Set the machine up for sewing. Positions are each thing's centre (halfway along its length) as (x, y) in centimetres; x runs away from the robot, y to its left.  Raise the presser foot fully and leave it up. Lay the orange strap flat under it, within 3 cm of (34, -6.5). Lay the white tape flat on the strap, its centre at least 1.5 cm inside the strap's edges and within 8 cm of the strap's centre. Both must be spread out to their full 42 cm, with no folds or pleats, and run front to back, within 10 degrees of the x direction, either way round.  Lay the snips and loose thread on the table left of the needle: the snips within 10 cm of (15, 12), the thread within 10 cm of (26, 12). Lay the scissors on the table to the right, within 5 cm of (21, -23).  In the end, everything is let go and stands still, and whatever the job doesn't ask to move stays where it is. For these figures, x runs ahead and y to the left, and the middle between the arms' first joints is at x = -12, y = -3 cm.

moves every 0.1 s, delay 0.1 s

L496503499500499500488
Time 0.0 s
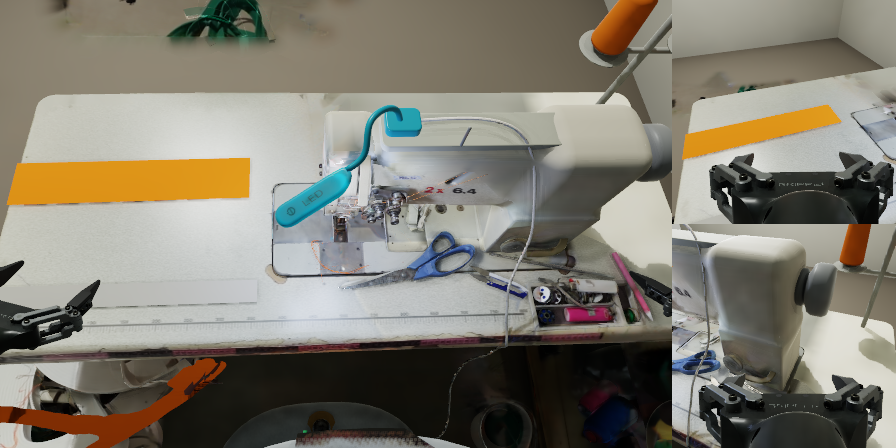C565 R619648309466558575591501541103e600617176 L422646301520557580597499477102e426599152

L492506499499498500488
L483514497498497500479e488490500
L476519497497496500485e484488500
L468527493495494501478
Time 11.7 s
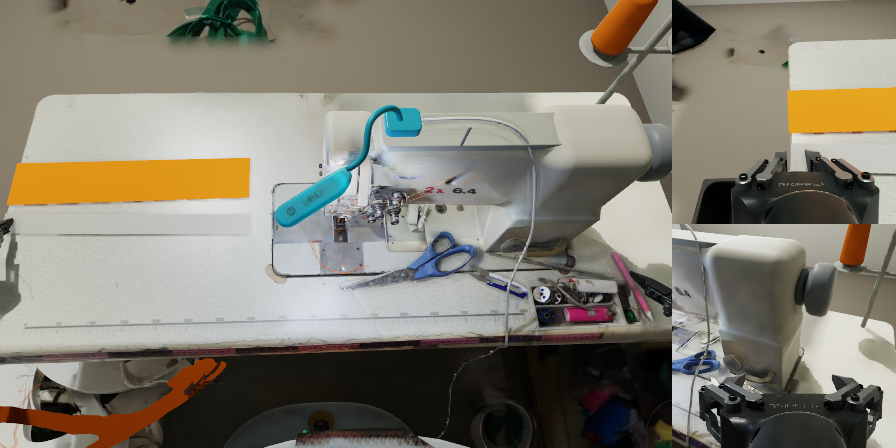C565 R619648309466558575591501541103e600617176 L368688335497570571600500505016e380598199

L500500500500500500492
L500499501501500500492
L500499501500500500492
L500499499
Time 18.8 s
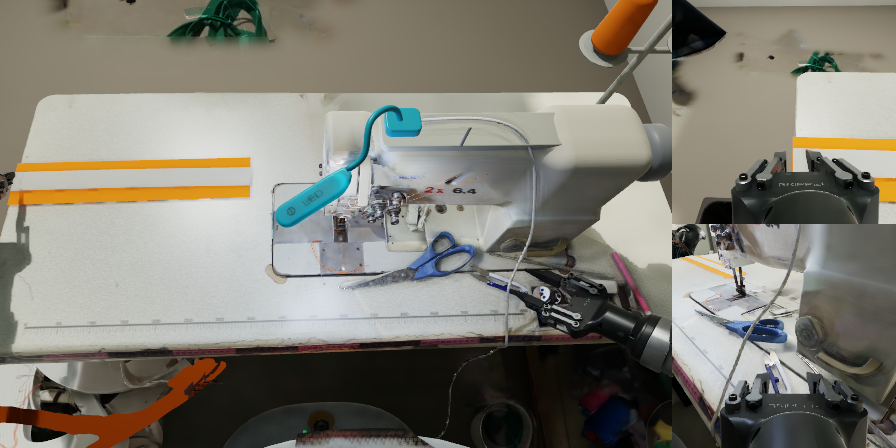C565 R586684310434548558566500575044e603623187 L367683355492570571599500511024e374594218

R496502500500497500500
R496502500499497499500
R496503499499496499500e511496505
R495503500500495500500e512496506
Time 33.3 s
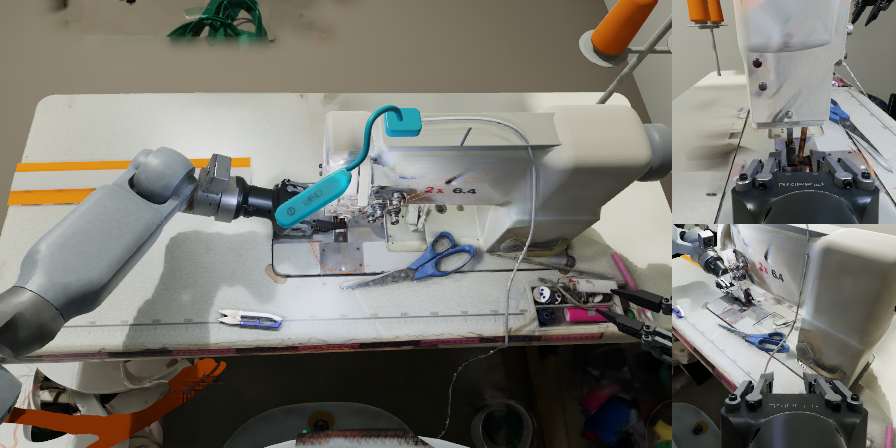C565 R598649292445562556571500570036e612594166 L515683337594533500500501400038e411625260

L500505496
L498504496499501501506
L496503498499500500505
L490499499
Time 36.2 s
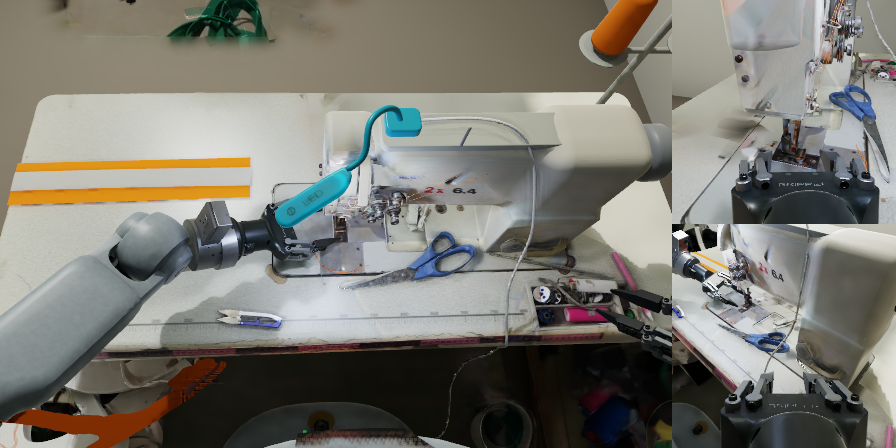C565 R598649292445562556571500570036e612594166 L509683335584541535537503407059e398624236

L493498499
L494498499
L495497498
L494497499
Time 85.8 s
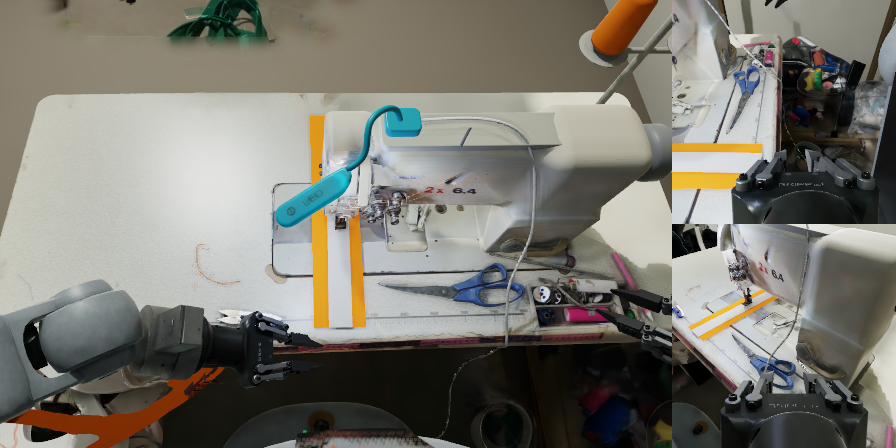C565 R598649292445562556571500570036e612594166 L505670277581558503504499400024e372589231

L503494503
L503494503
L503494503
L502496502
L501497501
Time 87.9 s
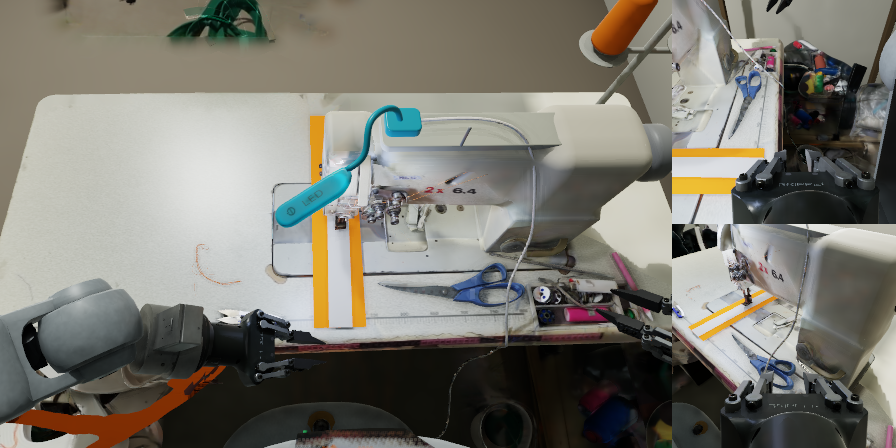C565 R598649292445562556571500570036e612594166 L505668278582557503504500400024e373590230

done
